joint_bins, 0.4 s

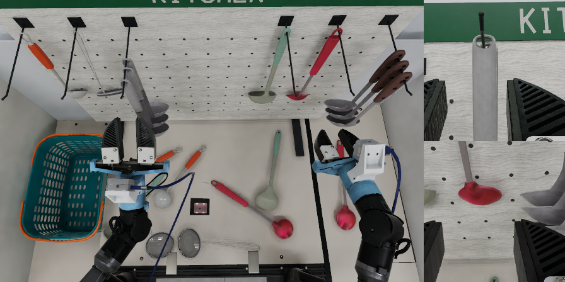R joints -19 65 -73 36 42 -31, 377 -313 373, 92 9 -38, 5 -99 -10, 43. L joints -35 71 -54 -30 -55 37, 370 166 491, 83 -4 55, -3 -100 -3, 35. Camera 148 4 1021, 32 -2 -95, -2 -100 1

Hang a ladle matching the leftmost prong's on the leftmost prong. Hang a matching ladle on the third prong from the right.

143 135 130 103 131 156 118 132 112 151 138 159 127 92
